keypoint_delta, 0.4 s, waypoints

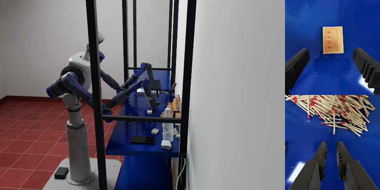R 96 783 1758, 31 95 7, 23 -1 -97, 12. L 107 781 2090, 17 86 -48, -94 0 -34, 55. Camera 836, 0 34 94, 100 0 0

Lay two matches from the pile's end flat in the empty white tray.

R536536501476507492476507501 L500500500504500502496500499
